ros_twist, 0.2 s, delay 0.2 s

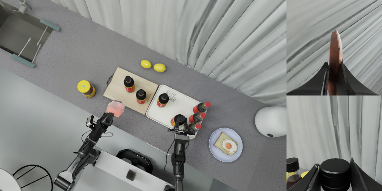R 420 -129 287, 95 30 8, 31 -95 -2, 30. L 280 226 347, 82 -25 52, -58 -40 71, 9. Camera 228 19 1418, 19 9 -98, 43 -90 0

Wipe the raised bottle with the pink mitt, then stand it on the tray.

right_twist: {linear: {x: 0.000, y: 0.001, z: 0.001}, angular: {x: 0.02, y: 0.00, z: 0.03}}
right_gripper: {position: 0.000}
left_twist: {linear: {x: 0.006, y: 0.029, z: -0.010}, angular: {x: -0.04, y: 0.06, z: 0.08}}
left_gripper: {position: 0.000}
